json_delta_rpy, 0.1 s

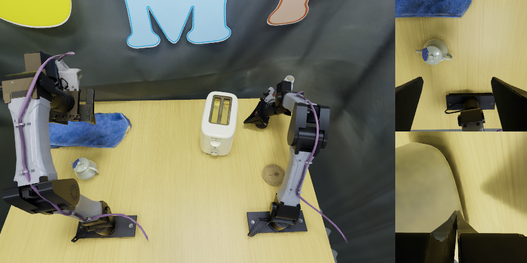R 433 -255 56, 29 65 -70, -30 -63 -71, 0. L 272 352 311, 44 -1 -90, -3 -100 0, 87. Camera -169 -14 923, 53 -2 -84, -3 -100 0

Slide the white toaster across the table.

{"right": {"position": {"x": 0.6, "y": 0.0, "z": -0.4}, "rotation": {"roll": -0.1, "pitch": -0.3, "yaw": -0.2}}}
